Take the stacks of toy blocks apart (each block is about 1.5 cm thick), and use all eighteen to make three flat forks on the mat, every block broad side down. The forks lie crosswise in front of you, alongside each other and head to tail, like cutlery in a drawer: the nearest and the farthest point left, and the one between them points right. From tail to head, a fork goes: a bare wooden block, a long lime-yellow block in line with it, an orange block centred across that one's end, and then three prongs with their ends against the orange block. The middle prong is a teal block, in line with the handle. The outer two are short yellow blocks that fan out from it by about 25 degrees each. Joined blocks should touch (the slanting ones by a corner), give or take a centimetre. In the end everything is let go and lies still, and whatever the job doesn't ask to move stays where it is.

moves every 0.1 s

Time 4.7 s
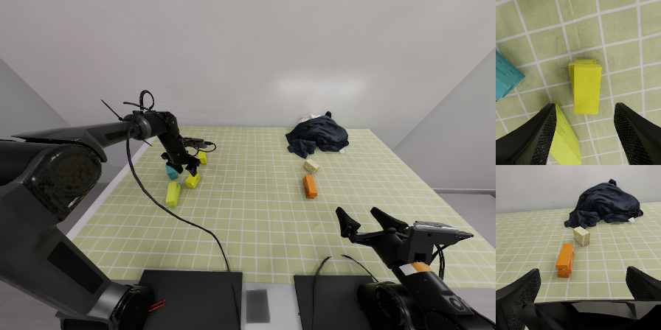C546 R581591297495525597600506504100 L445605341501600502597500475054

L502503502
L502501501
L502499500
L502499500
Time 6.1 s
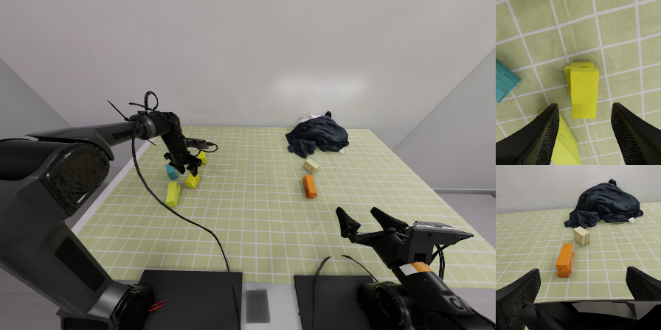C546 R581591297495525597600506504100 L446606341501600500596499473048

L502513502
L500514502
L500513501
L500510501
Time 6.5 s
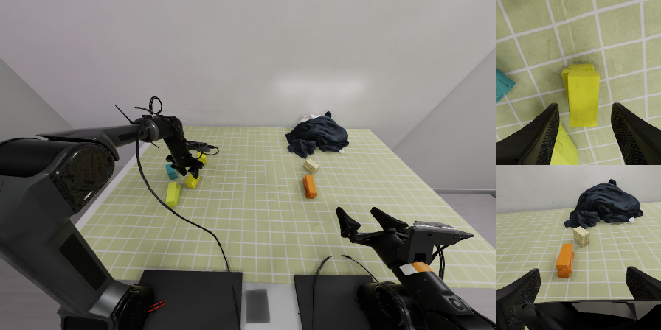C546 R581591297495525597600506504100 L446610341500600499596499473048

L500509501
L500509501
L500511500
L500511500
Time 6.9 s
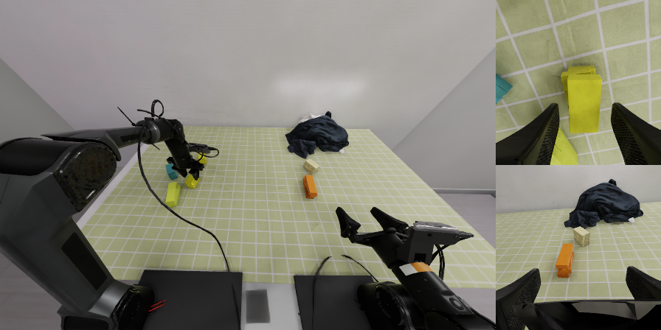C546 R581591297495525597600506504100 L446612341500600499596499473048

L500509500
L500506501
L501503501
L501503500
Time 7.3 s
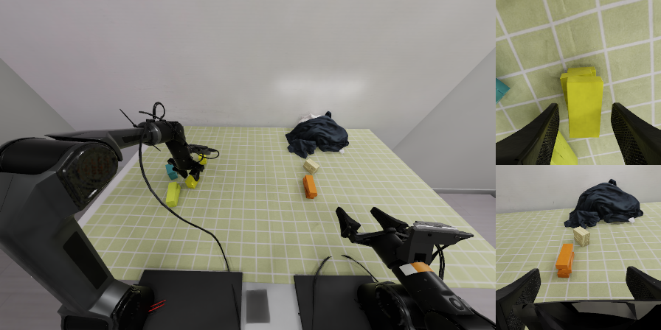C546 R581591297495525597600506504100 L446613341500600499596499473048

L501502500
L500502500
hold
hold
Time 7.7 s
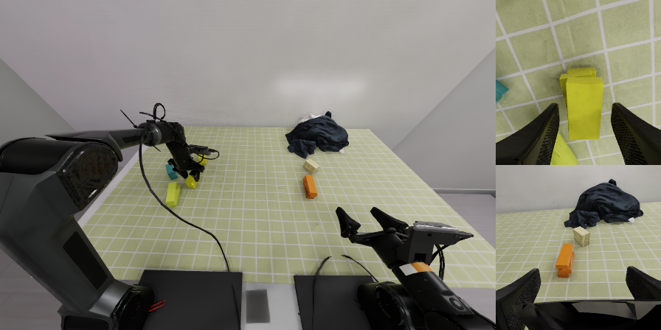C546 R581591297495525597600506504100 L446614341500600499596500473048

hold
hold
hold
L500500500500500500460
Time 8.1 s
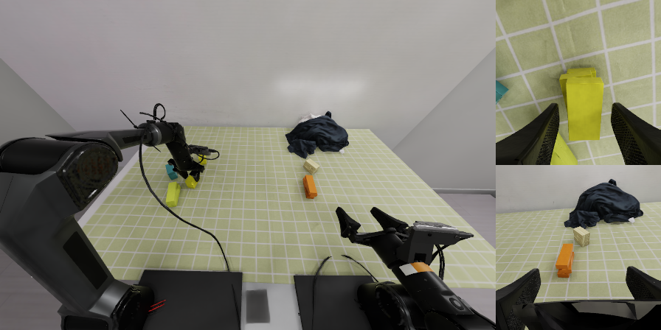C546 R581591297495525597600506504100 L446614341500600500596500473040

L500499500500500500460
L500499500500500500468
L500500500500500500472
L500500500500500500472
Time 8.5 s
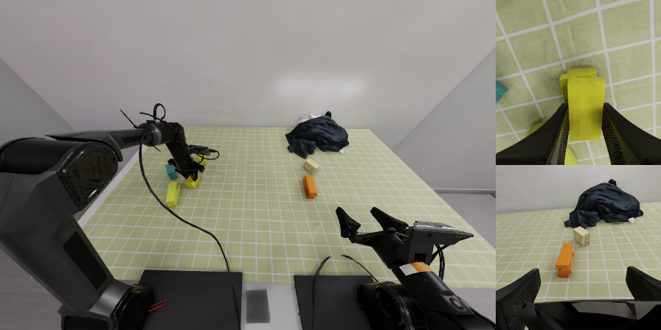C546 R581591297495525597600506504100 L446614341500600500596500473029

L500500500500500500472
L500493500
L500488500
L508485500500504500490
L515483500500508500490
L525487498500514500490
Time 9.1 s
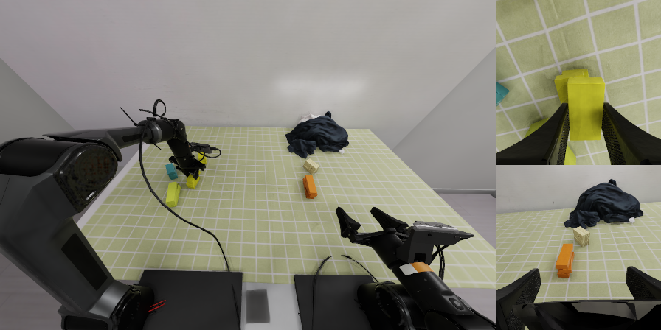C546 R581591297495525597600506504100 L448611341500600500595500468029

L532490497500517500490
L535494496500519501490
L536495497500519501490
L535497497500519501490
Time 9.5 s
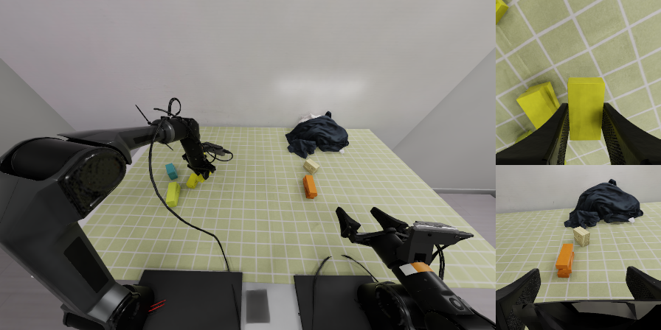C546 R581591297495525597600506504100 L460610341501600501586500449029

L534499497500519501490
L533503497499520501490
L530505497499519501490
L520504497499513501490
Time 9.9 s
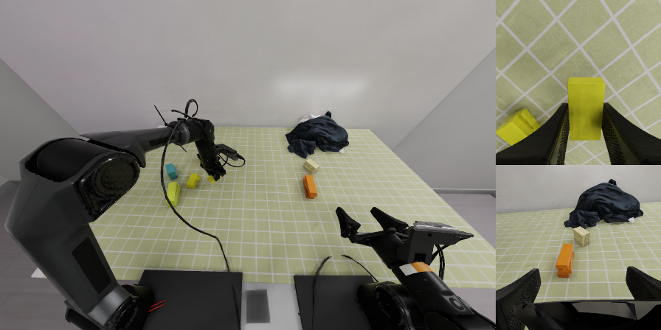C546 R581591297495525597600506504100 L471610340501600501574500432029

L517504498499513501490
L516504499499514501490
L512504499499512501490
L511504498499514502490
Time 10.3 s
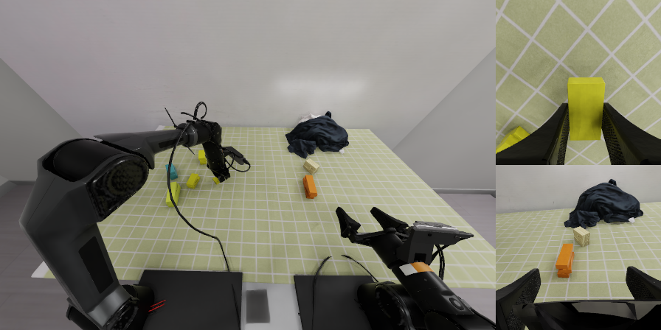C546 R581591297495525597600506504100 L476612339501600501564500423029

L509504499499514502490
L507503499500512501490
L506503499500512501490
L506504500500514502490
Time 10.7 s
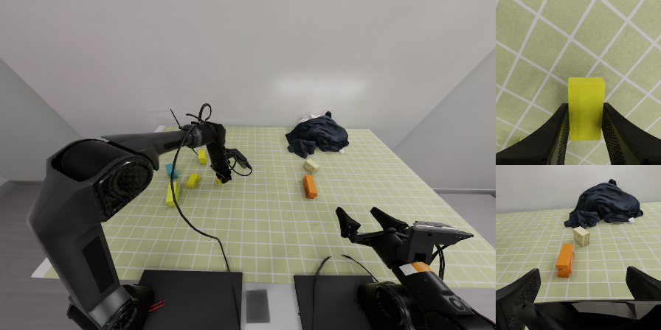C546 R581591297495525597600506504100 L479613339501600500553500415029

L504504500499511502490
L504504500500510501490
L504504501500509501490
L503503501500507501490
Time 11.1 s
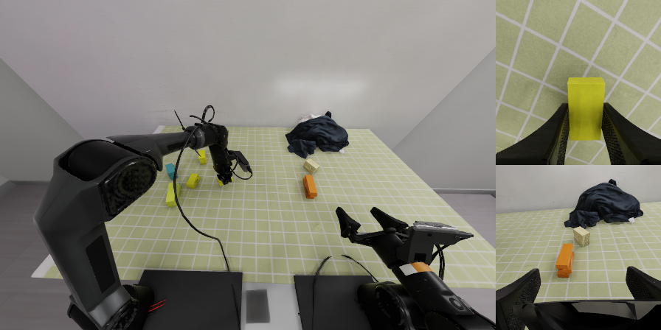C546 R581591297495525597600506504100 L480614338501600500543499410029

L502503500500504501490
hold
hold
hold
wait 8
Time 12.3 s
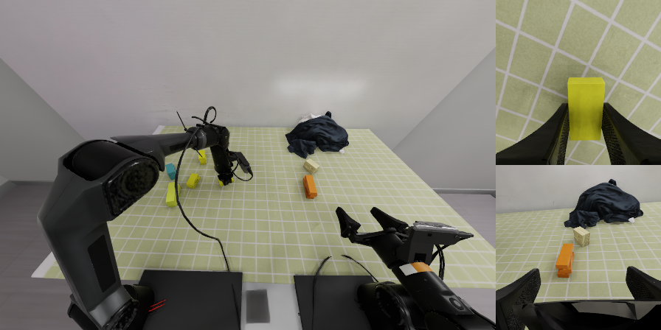C546 R581591297495525597600506504100 L481615338500600499541499409029

hold
L500502501500501500490
L500504502
L500508502
L500511501
L500511501
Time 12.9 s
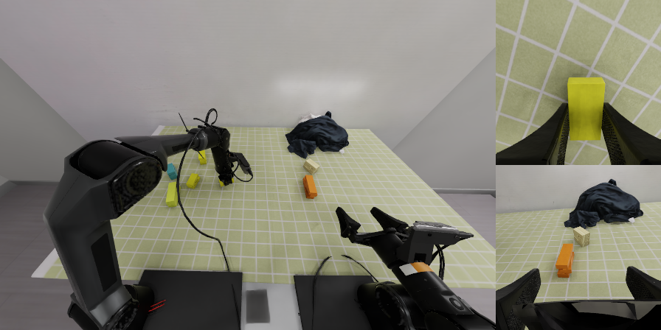C546 R581591297495525597600506504100 L481617339500600500540500408029

L499511499
L498511497
L498511497
L498511497
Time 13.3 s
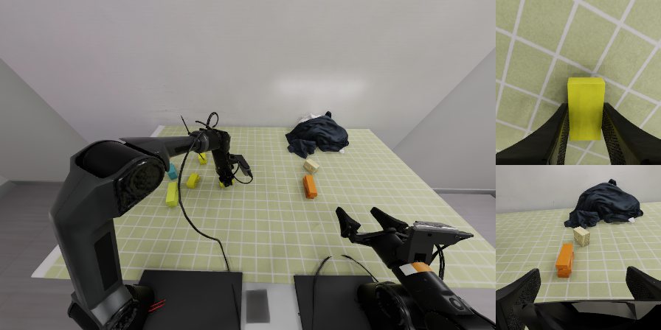C546 R581591297495525597600506504100 L481619339500600501540500408029

L499509497
L498506497
L499504497
L499503497
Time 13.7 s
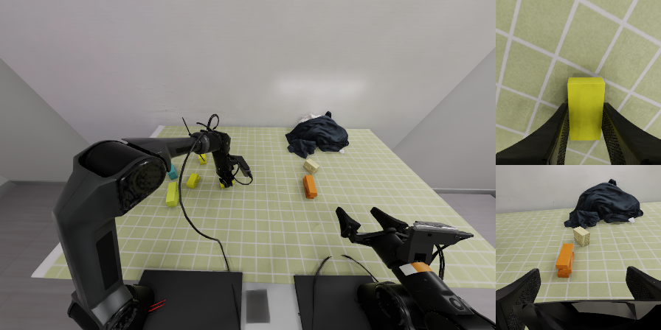C546 R581591297495525597600506504100 L481621339500600500540500408029

L499503497
L498502497
L499502497
L499501498
hold
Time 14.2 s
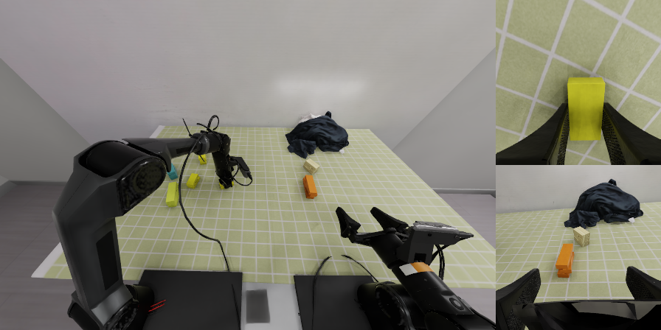C546 R581591297495525597600506504100 L481621339500600500540500408029

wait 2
L500500500500500501517
L500499500500500501517
L500499500500500500514
hold
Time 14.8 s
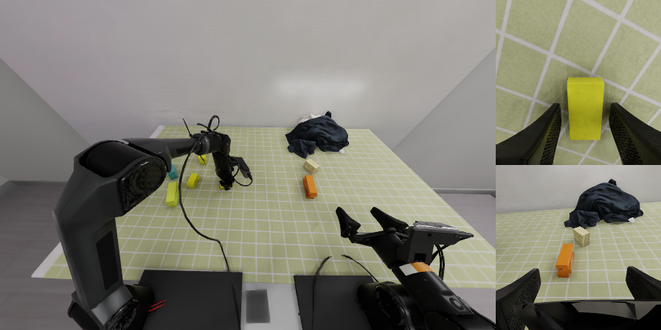C546 R581591297495525597600506504100 L481621339499600500540500408045

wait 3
L500494500
L500488500
L499480501
L498473501
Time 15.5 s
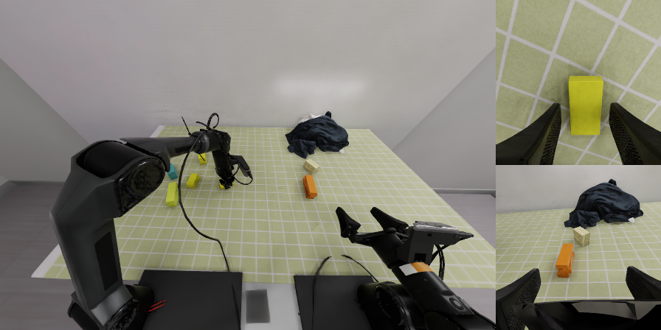C546 R581591297495525597600506504100 L481619339500600500539500408045

L488473501501503500500
L478477502501505500500
L469483503500508501500
L464488503499509501500
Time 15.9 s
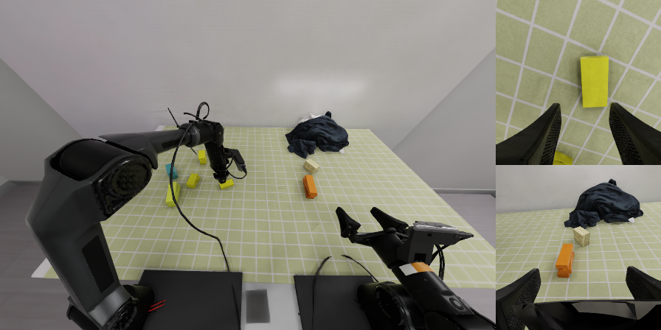C546 R581591297495525597600506504100 L475612341500600502534501406045

L463493500499511501500
L463495500499511501500
L463497500499512501500
L463497501500512501500
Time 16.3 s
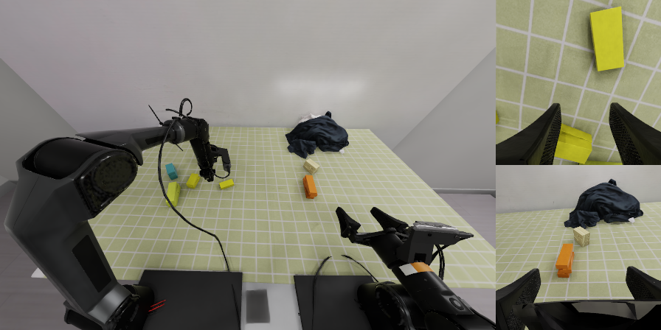C546 R581591297495525597600506504100 L464610341500600501522501402045

L463499500500512501500
L465499501500511500500
L475499501500507500500
L479500501500507500500
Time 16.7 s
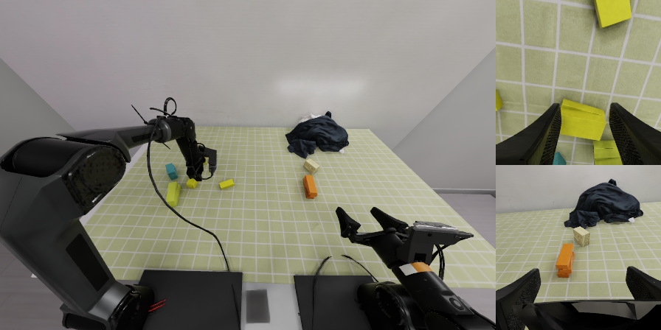C546 R581591297495525597600506504100 L454610342500600500510500401045

L482500501500508500500
L484500501500507500500
L485500500500508500500
L487501500501508500500
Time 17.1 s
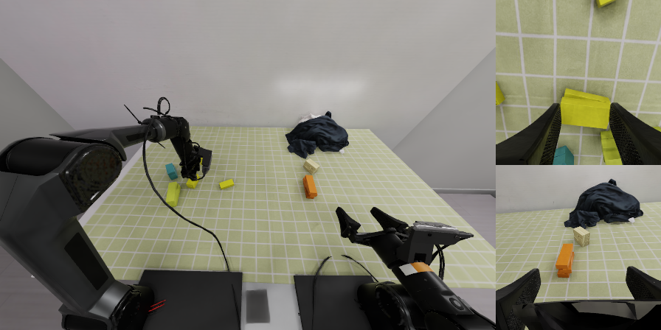C546 R581591297495525597600506504100 L449610342500600500502500400045

L489501500501507500500
L490501500500507500500
L490500501501507500500
L491500501501505500500
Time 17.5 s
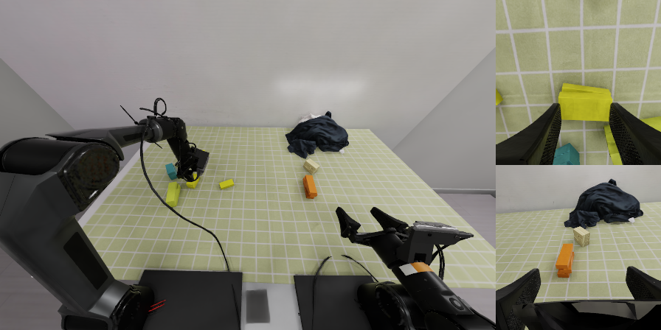C546 R581591297495525597600506504100 L447611342500600500493500400045

L491501501501505500500
L490501500500505500500
L492501500500503500500
L494501500
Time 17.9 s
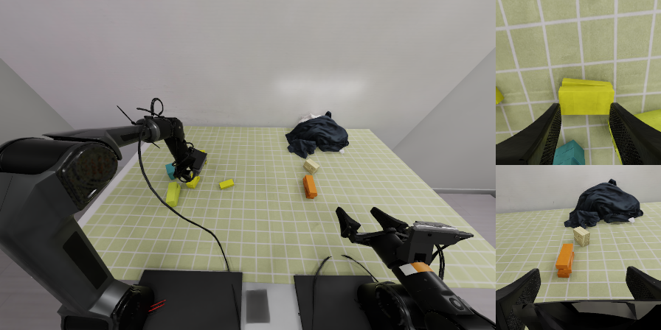C546 R581591297495525597600506504100 L445611343500600500488500401045

L496501500
L496501499
L496501499
L497501499
L498501500
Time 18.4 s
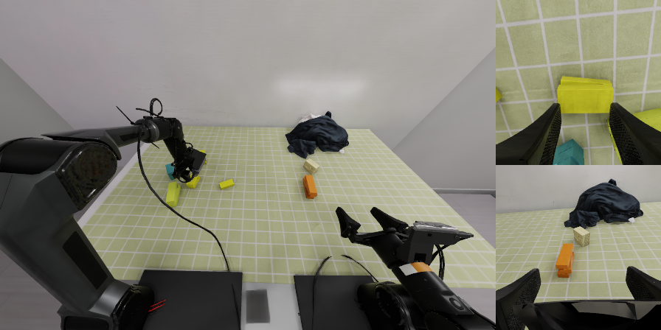C546 R581591297495525597600506504100 L444611342500600500488500401045

hold
hold
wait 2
L500503500500500500532
L500505500500499500532
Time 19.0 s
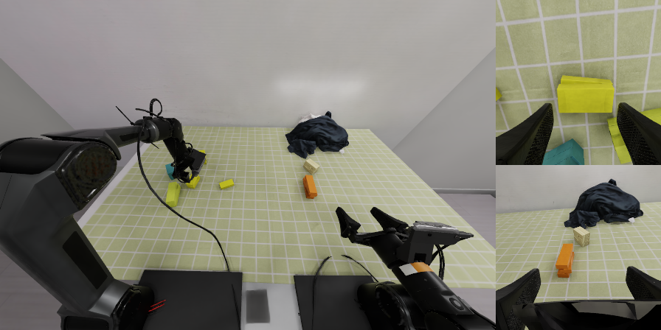C546 R581591297495525597600506504100 L444611342500600500489500401067

L501509500500499500518
L501511500
L501512500
L501511500
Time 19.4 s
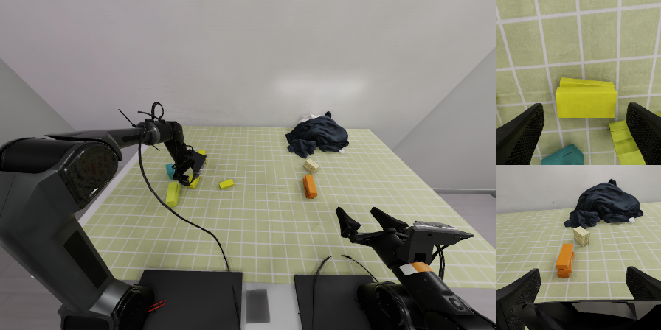C546 R581591297495525597600506504100 L444614342500600501489501401077

L501510500
L501511500
L501511500
L501508500
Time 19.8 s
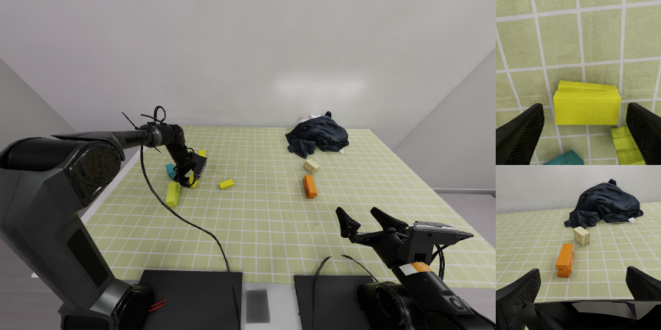C546 R581591297495525597600506504100 L444617343500600501489501401077

L502505499
L502503499
L502502499
L502502500
L502502500
L502502500
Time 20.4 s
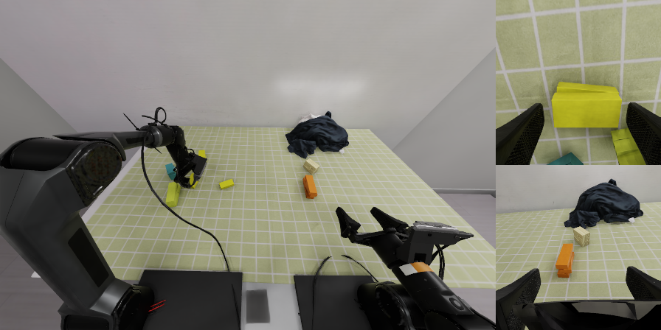C546 R581591297495525597600506504100 L444618342500600500489500401077

hold
hold
hold
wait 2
R500500500500500500460 L500499501500500500460
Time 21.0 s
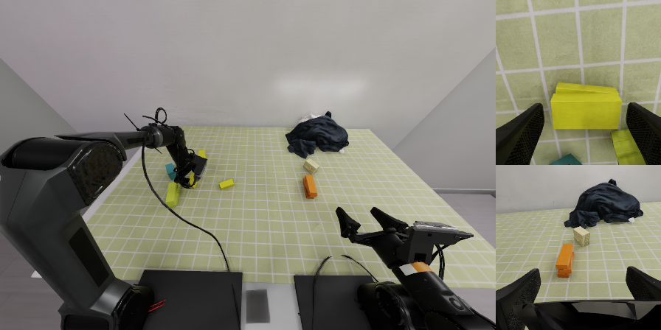C546 R581591297495525597600506504093 L444618342500600500489500401070

R500500500500500500460 L500499500500500500460
R500500500500500500468 L500499501500500500460
R500500500500500500487 L500499501501500500460
L500499501501500500460
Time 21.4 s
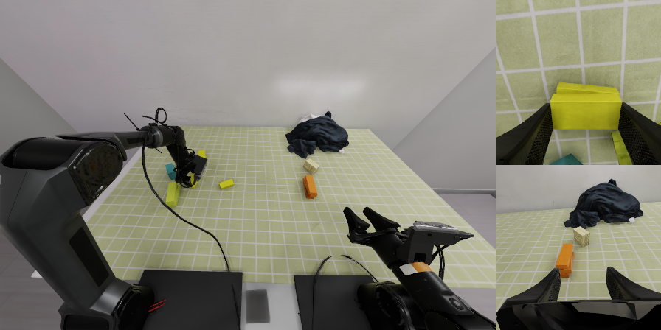C546 R581591297495525597600506504053 L444618342500600500489500401058

L500500501500500500460
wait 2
R499497500496500500500 L500494500
R498493501491500501500 L500488500
R496488503486499501500 L505486494500496499490
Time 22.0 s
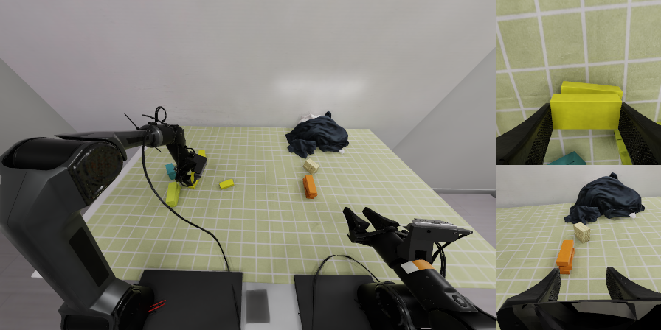C546 R581591297494531595600507504053 L444617343500600501490501401058

R495484505482499502500 L510485487499491499490
R494484509479499502500 L518489478499485499490
R494485513477499502500 L524494470498481499490
R494487517477499501500 L527497466498479499490
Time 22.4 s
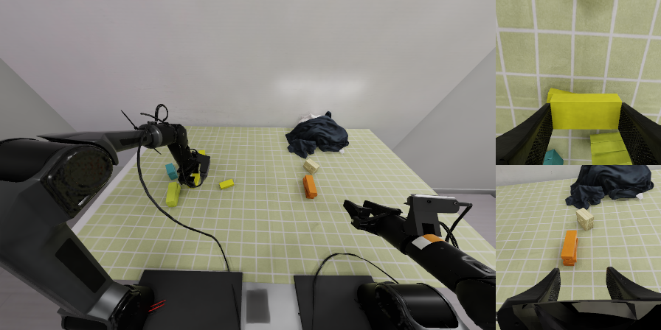C546 R579586300492553584599510504053 L449613337500600500506500400058

R493489520476500501500 L528498467499479499490
R493493524476500501500 L528498468499478498490
R494496526476501500500 L528499468500478498490
R493501529476500499500 L529500468500478499490
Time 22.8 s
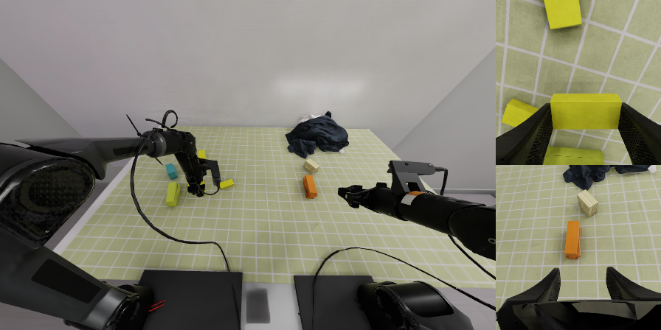C546 R577583308491574566599512501053 L459613326500600500529500404058

R491504530476501500500 L529500468500478499490
R491509531476501499500 L529500468500478499490
R491513532476501498500 L528501469500478499490
R492518531476501497500 L526502471500478499490
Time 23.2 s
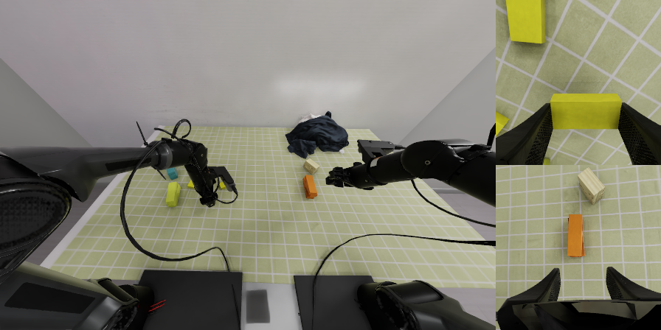C546 R574587319492590542599511496053 L469613315500600500551500414058

R492522530477501497500 L523502473500477499490
R492524526479501496500 L519502476500477499490
R493524522481501496500 L516502480500478499490
R496516514487500497500 L509501488500485499490
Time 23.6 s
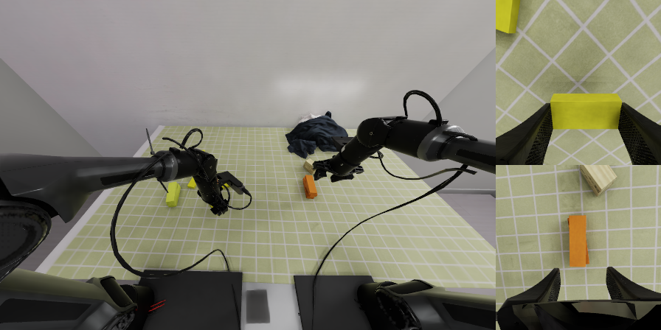C546 R571595328495598520600507493053 L476614308500600499571500429058

R497514511490500498500 L506501491500487500490
R497513509491500498500 L505500493500487500490
R497513509491500498500 L505501493500487500490
R497512507492501498500 L503501493500488500490
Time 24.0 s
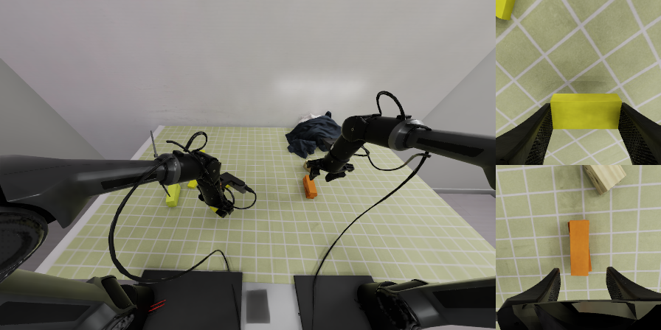C546 R570600331496599511600505492053 L478614306500600499580499440058

R498510505493501498500 L502501494500490500490
R498508504494500498500 L502500495501491500490
R499506503495500498500 L501500496501492500490
R500503502496500498500 L500500497501495500490
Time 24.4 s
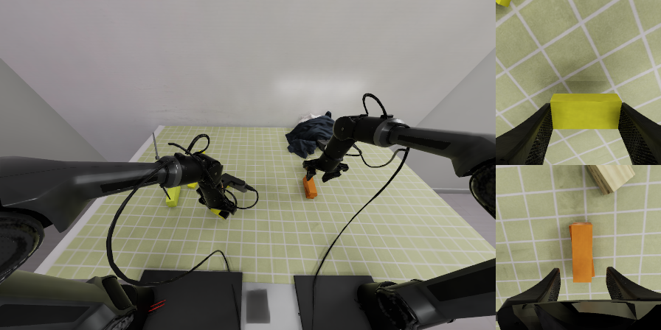C546 R569603333497600505600504492053 L480615304500600499586499449058

R500504502497500498500 L501500497500495500490
R500505503496500498500 L502500496500494500490
R499505503496500498500 L502500495500494500490
R500503502497500498500 L501500497501496500490
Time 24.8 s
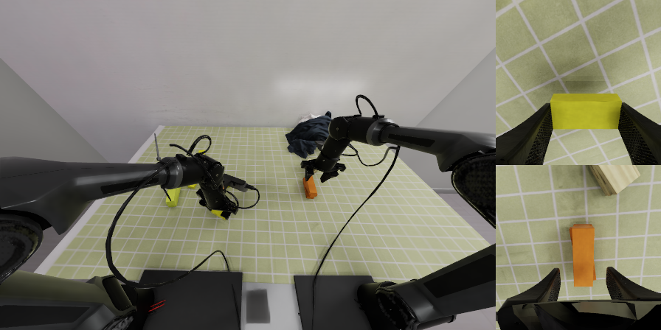C546 R568605334498600502600502491053 L481615304500600499589499455058

L499500498
hold
L498500499
hold
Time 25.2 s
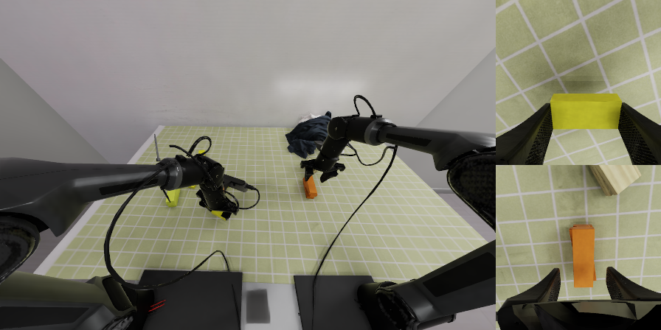C546 R568605334498600501600502491053 L481615303501600499590499456058

hold
hold
hold
hold
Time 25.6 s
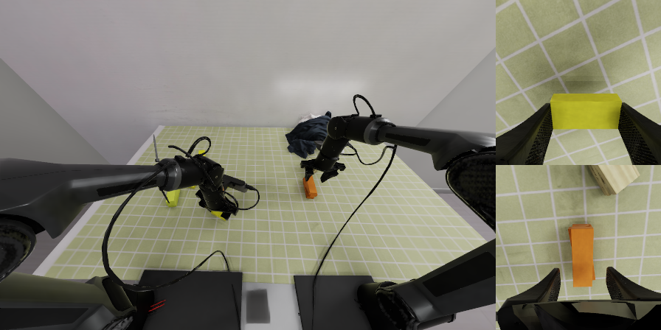C546 R569605334499600500600501491053 L480615303500600500590499456058

hold
R500502502500500500493 L500502500
R501505504500501500493 L501505500
R501510503 L501509500
R501513503 L500511500
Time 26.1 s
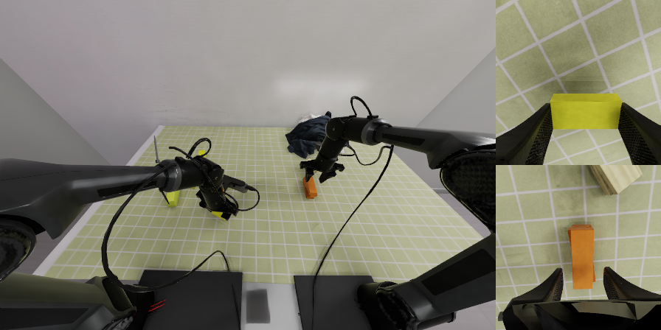C546 R569607335499600499600501491047 L481616303501600501590499456058

R501514502 L499513500
R501514501 L499512499
R501511499 L500509499
R501510499 L500508499
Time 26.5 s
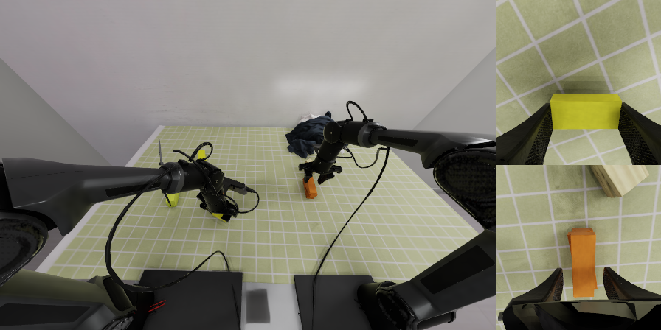C546 R569610335499600500600501491047 L481618303501600501590500456058

R501511499 L500509499
R501512499 L499510499
R501513499 L499511499
R501510499 L500508499
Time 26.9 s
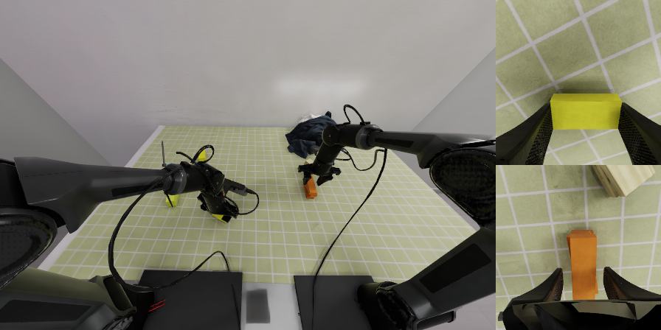C546 R569613335499600500600501491047 L481620303501600501590500456058

R501507499 L500506499
R501504499 L500504499
R501503499 L499504499
R501503499 L499504499
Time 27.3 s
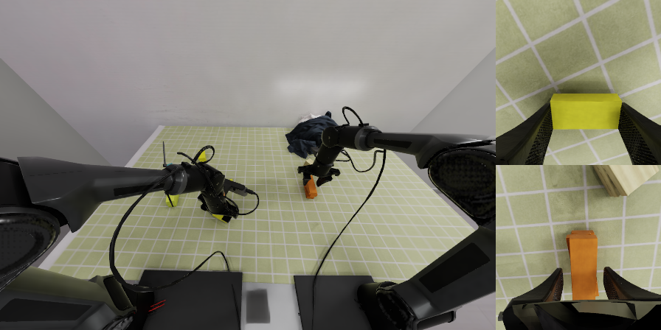C546 R569614335499600500600501491047 L481621303501600501590500456058

L499504499
L499503499
hold
hold
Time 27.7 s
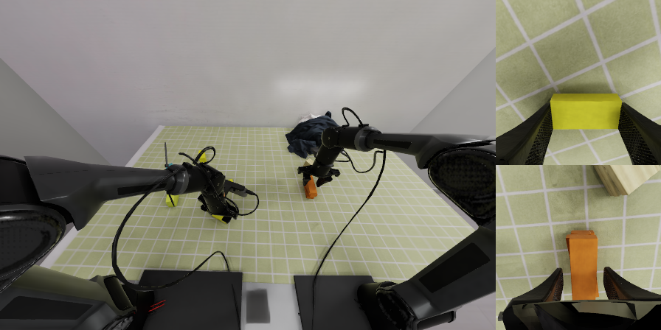C546 R569614335499600500600501491047 L480621303500600500590500456058

hold
hold
R500500500500500499460 L500500500500501501518
R500500500500500499460 L501500500500501501518
R500500500500500500469 L500500500500500500514
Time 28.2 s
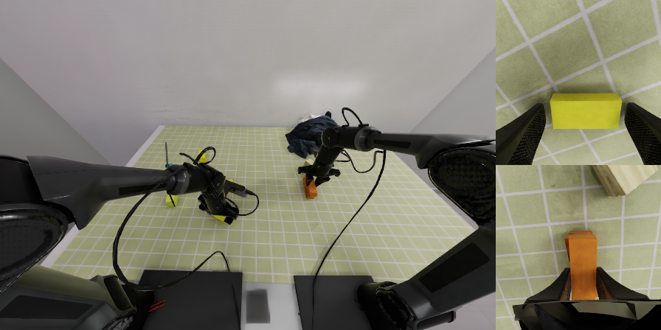C546 R569614335500600500600500491028 L480622303500600500590500456074

R500499500500500500472
R500499500500500500472
R499500499500500500472
R500494500 L500493501
R500488500 L501487501
R492485498 L499480503
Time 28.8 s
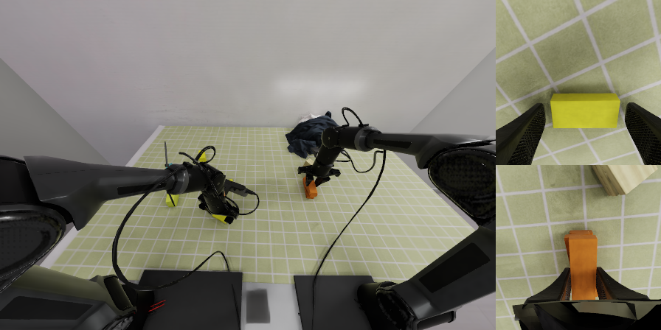C546 R569614334500600499600500490028 L481620303500600500590500456075

R485483497 L497475504
R474484495501499501490 L488479512500505500500
R468487494 L480484520500510500500
R465490493 L475489525500516499500
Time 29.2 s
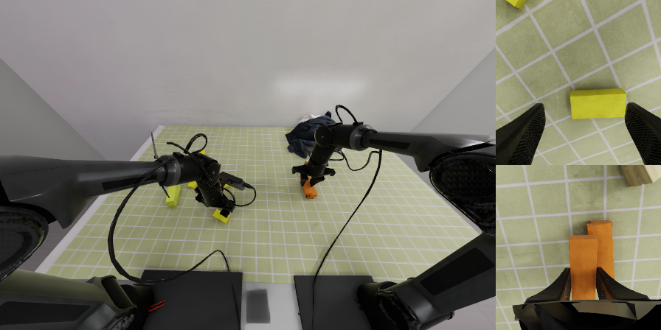C546 R561611332500600499600500492028 L477615308501600501586500450075

R464491492501499501490 L475491527500520498500
R464492492 L475494526500522497500
R464493492 L476496525499523497500
R464494493 L476497525499523497500
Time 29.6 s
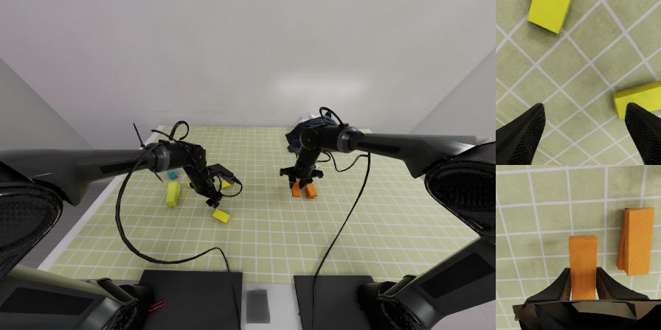C546 R549610329499600500600501493028 L468613317503600501571498430075

R464495492 L477498525499523497500
R465498492500500500490 L477498525500523496500
R465499492 L477498525500523496500
R465500492500499500490 L477498525500523496500
